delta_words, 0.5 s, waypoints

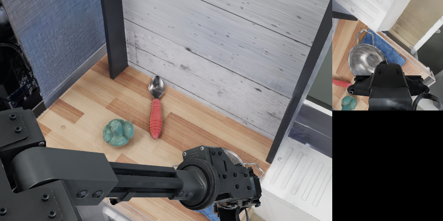R 79 575 251, -1 95 30, 3 30 -95, 6. Camera 614, 0 81 59, 100 0 0

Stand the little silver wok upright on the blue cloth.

R left 1 down 1 tipaway 0 open 13
